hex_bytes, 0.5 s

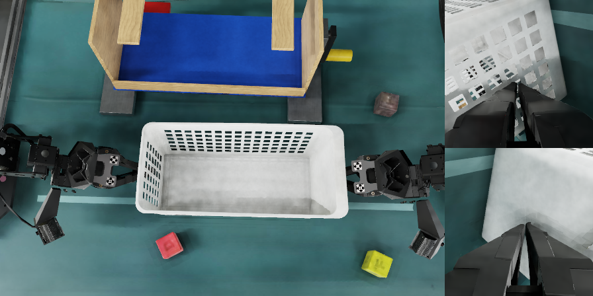R 167 630 135, -80 59 4, -59 -78 -20, 0. L -132 632 146, 88 48 -3, -46 85 27, 0. Camera 690, -1 96 29, 100 1 0

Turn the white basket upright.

7046B3602A057A2803D338EC8026F364D82E744FFF
